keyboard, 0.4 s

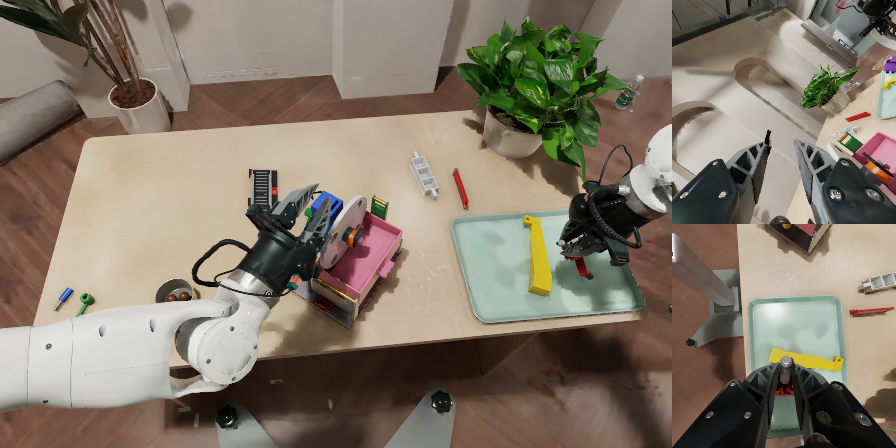R 408 664 375, -24 97 2, -1 -3 100, 12. L -29 534 385, 52 -6 85, 54 79 -27, 27. Camera 816, 0 85 53, 100 0 0

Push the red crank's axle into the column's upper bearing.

R> a39 r34 w11 i3 e2 j10 x12 L> d42 r20 w14 k5 q2 l9
